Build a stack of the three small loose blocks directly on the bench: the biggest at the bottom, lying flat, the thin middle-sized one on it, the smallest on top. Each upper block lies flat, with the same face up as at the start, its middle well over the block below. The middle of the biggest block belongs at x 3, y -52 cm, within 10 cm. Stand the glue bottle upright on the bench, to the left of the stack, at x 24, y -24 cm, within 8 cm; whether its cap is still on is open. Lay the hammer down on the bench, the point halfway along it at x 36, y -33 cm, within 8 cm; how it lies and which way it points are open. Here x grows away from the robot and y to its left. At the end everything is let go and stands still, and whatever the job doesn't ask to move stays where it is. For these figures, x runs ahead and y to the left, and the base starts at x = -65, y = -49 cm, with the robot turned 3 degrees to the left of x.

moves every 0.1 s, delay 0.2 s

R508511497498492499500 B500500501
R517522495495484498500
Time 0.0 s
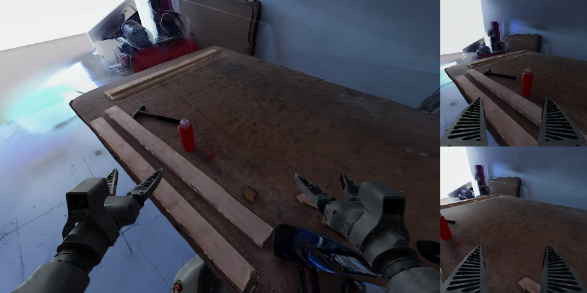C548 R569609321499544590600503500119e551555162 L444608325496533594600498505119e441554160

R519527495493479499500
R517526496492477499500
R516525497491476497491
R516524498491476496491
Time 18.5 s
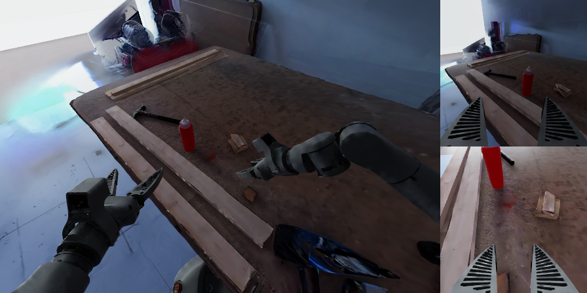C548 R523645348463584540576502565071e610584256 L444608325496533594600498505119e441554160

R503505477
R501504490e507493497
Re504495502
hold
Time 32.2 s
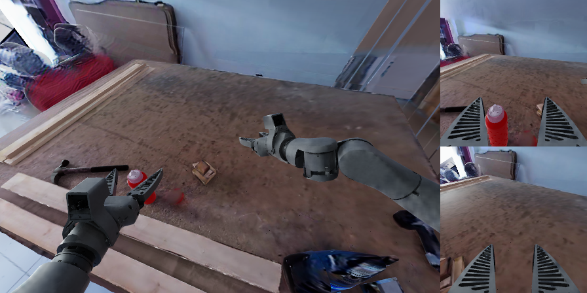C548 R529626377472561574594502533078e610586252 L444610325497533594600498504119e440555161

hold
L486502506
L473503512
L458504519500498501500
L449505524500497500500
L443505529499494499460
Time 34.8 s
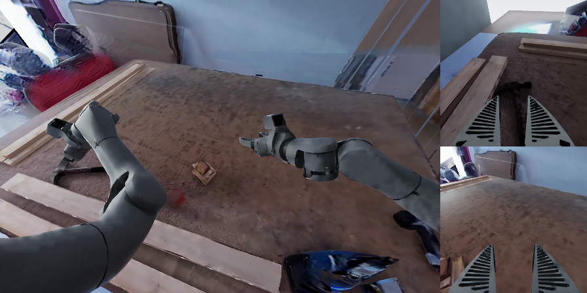C548 R529626377472561574594502533078e610586252 L346646361425566498500502600054e450590283

L501498509
L499496503
hold
L499499499
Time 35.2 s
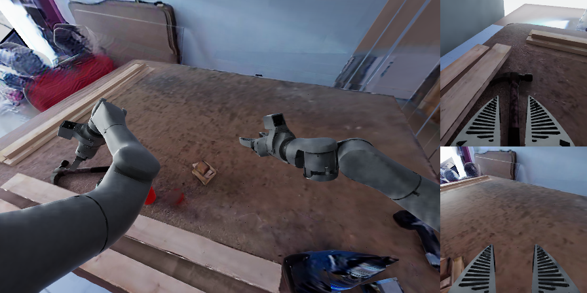C548 R529626377472561574594502533078e610586252 L348652364428568490488501599054e449583292

L499499498
hold
hold
hold
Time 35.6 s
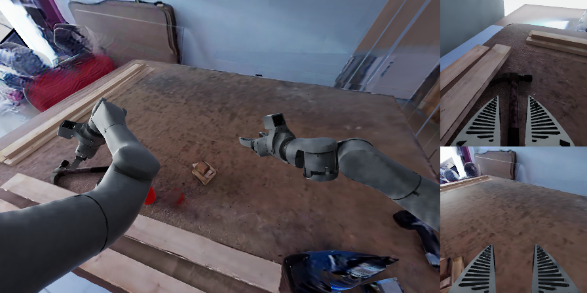C548 R529626377472561574594502533078e610586252 L348652364427568490488501599054e448583292

hold
L499513500
L499527500
L499529500
L499525501
L500520502e498496504
L500516501e501496505
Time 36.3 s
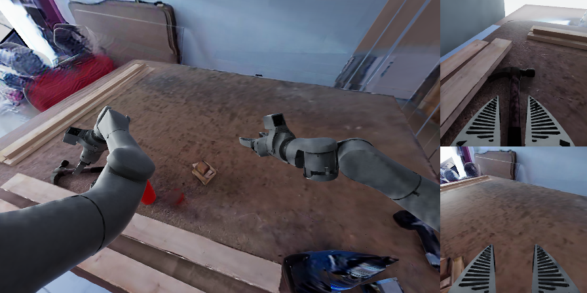C548 R529626377472561574594502533078e610586252 L347660363427568490487501599054e446583291

L503504508502501499460
L502500505501500499460
L501500502501500500464
L501500502500500500476
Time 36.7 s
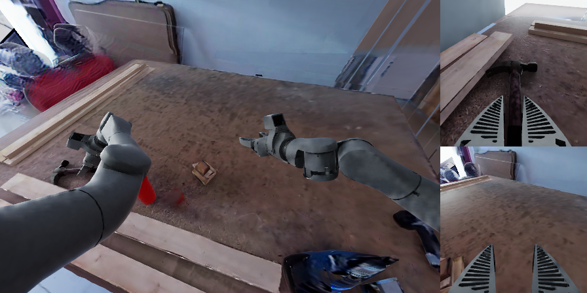C548 R529626377472561574594502533078e610586252 L347665363428568490487501599030e445583292

L501500502500500500476
L501500502500501500476
L500500501
hold
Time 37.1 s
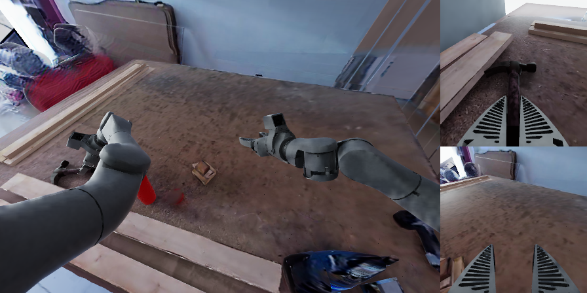C548 R529626377472561574594502533078e610586252 L347665363427568490487501599025e445582292

hold
hold
L502487508
L504474514
L513467529501505500490
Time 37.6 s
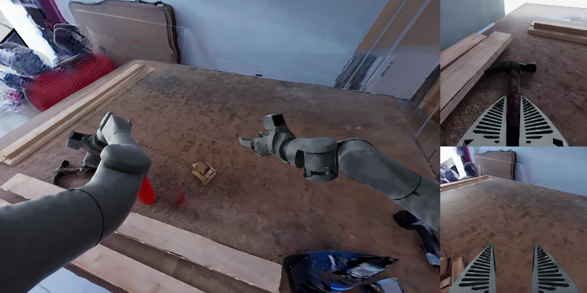C548 R529626377472561574594502533078e610586252 L348665364428568490487501599025e446582292

L522468540501511500490
L534480545501518500490
L538488545500522501490e528502496
L538497538499523500490e524507491
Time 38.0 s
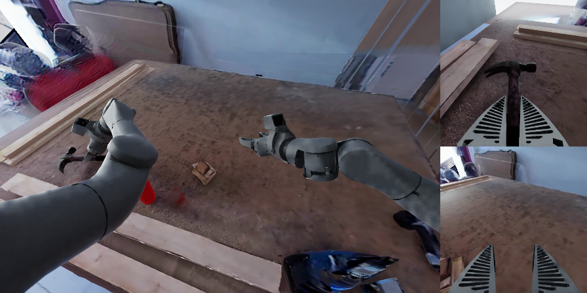C548 R529626377472561574594502533078e610586252 L355655376427569499499500600025e450580295

L537499537500523500490
L533500533500523501490
L532502530499522500490
L533502531499522500490e487514487
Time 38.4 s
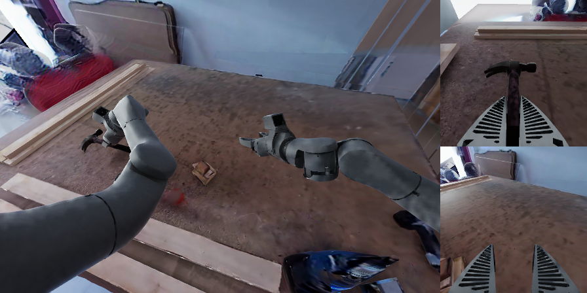C548 R529626377472561574594502533078e610586252 L372652395431568524533500595025e457582292

L531499533500523501490e479513488
L529504532499522501490
L531504534499521501490
L534503540501517501490
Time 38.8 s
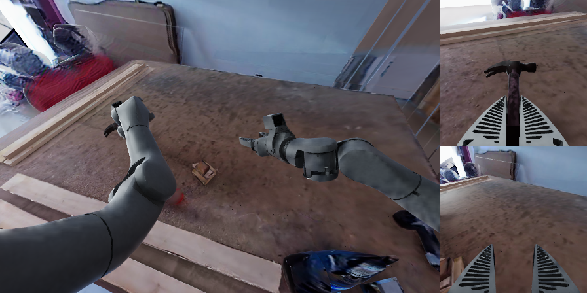C548 R529626377472561574594502533078e610586252 L389653410443569545563500578025e454586288

L530507536500512501490e479489513
L521510528501506500490e481487514
L507512519
L499513509
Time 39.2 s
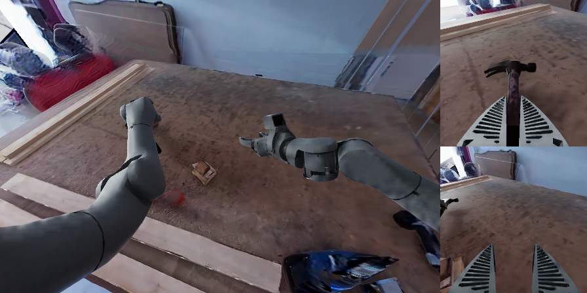C548 R529626377472561574594502533078e610586252 L405657424456569557579501561025e447584291

L500511507
L497505504
L497501503
L498497504
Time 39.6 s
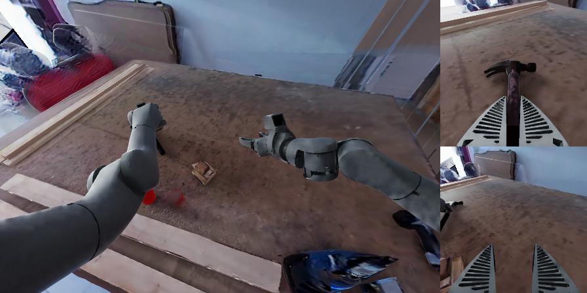C548 R529626377472561574594502533078e610586252 L406664426455569557579501561025e444581294

L498496504
L498495504
L498495504
L498495503
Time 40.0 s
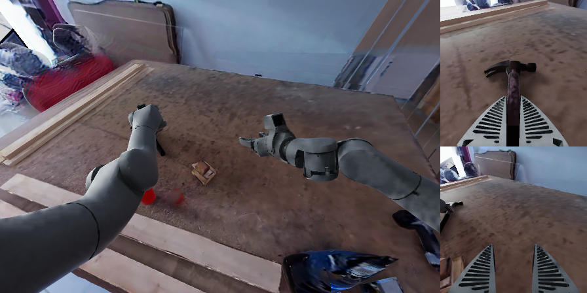C548 R529626377472561574594502533078e610586252 L406665426455569557579501561025e443580294

L498495503
L499496503
L500499501
hold
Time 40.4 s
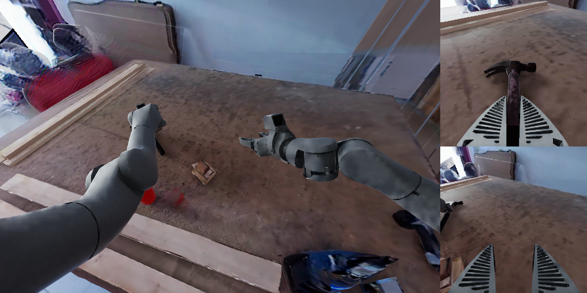C548 R529626377472561574594502533078e610586252 L406664427455569557579500562025e443580294

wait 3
L500501500
L500502501
L500503500
hold
